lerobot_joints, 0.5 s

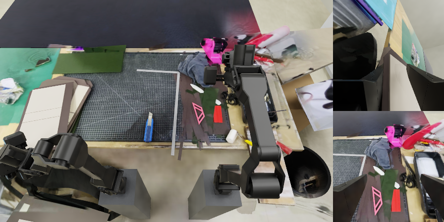R joints 0 70 73 -44 0 1, 354 -211 280, 76 -1 -66, -2 -100 -1, 86. L joints 82 96 35 32 17 -54, 114 620 85, 42 79 -45, 59 14 79, 33. Camera -170 4 851, 53 1 -85, 1 -100 -1
{"right_j1.pos": 0.0, "right_j2.pos": 70.4, "right_j3.pos": 73.3, "right_j4.pos": -44.0, "right_j5.pos": 0.2, "right_j6.pos": 1.3, "right_grip.pos": 100, "left_j1.pos": 81.5, "left_j2.pos": 95.5, "left_j3.pos": 35.0, "left_j4.pos": 32.1, "left_j5.pos": 17.2, "left_j6.pos": -53.9, "left_grip.pos": 38}

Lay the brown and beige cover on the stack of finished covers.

{"right_j1.pos": 0.0, "right_j2.pos": 70.4, "right_j3.pos": 73.3, "right_j4.pos": -44.0, "right_j5.pos": 0.2, "right_j6.pos": 1.3, "right_grip.pos": 100, "left_j1.pos": 80.7, "left_j2.pos": 109.2, "left_j3.pos": 32.0, "left_j4.pos": 47.2, "left_j5.pos": 15.3, "left_j6.pos": -51.6, "left_grip.pos": 62}
